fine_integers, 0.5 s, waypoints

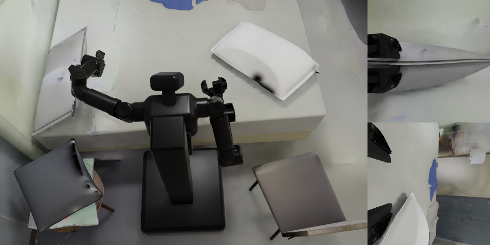R 381 -234 215, 96 13 -24, 14 -99 2, 82. L 521 631 206, 43 73 -53, -1 -59 -81, 16. Camera -817 -131 1953, 46 4 -89, -3 -100 -6
38110,-23351,21522,-24084,-1933,-18952,8240,52150,63100,20589,-21573,2583,-4847,1571

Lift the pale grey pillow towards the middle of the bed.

38110,-23351,21523,-24084,-1933,-18952,8240,53683,69902,39627,-25646,1611,-5830,0
